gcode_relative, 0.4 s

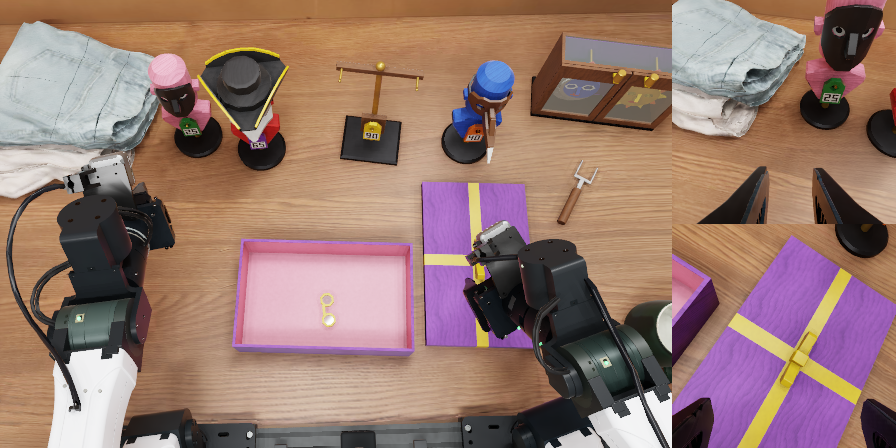R 218 -186 157, 59 13 -80, 45 -87 19, 68. L 326 292 204, 83 14 -53, 18 -98 2, 22. Camera 34 33 899, 33 -1 -94, -2 -100 0

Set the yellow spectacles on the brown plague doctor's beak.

T1 G91 G1 X-3.7 Y33.6 Z-9.2 A-3.4 B4.6 C8.7 S69.0
T2 G91 G1 X-52.1 Y18.1 Z5.7 A0.1 B1.2 C1.3 S21.8
